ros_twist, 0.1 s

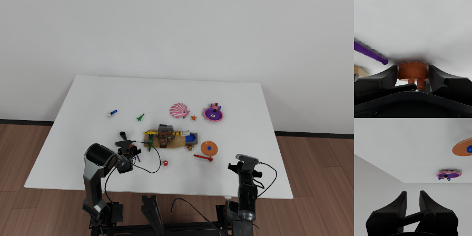R 206 -362 175, 77 -26 -58, 29 96 -6, 19. L 349 236 17, 75 15 -64, -19 98 1, 48. Camera -156 -22 1053, 57 -2 -82, 1 -100 3

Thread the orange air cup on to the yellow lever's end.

right_twist: {linear: {x: 0.000, y: 0.000, z: 0.000}, angular: {x: 0.00, y: 0.00, z: 0.00}}
right_gripper: {position: 0.018}
left_twist: {linear: {x: 0.063, y: -0.031, z: 0.075}, angular: {x: 0.14, y: 0.64, z: -0.91}}
left_gripper: {position: 0.044}
